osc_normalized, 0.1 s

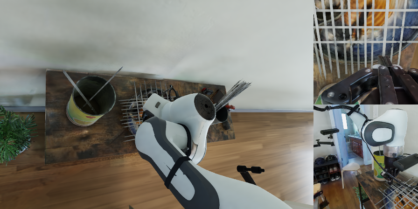R 516 -120 113, 1 2 -100, -100 -6 -1, 3. Camera 447 197 769, 20 -51 -84, -12 -86 49

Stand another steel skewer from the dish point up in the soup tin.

[0.013, 0.031, 0.169, 0.110, -0.030, -0.033, 1.00]
